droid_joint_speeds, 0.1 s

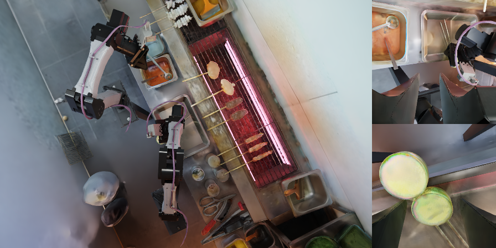R joints 61 142 90 -51 -31 -107, 133 70 35, -55 7 -83, 25 97 -8, 70. L joints 47 71 70 -82 42 35, 191 352 352, 54 -40 -74, 1 -88 48, 26. Camera 221 12 1364, 2 4 -100, 91 -42 0

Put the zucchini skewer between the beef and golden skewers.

[0.00, 0.00, 0.00, 0.00, 0.00, 0.00, 0.19, 0.00, 0.00, 0.00, 0.00, 0.00, 0.00, 0.69]
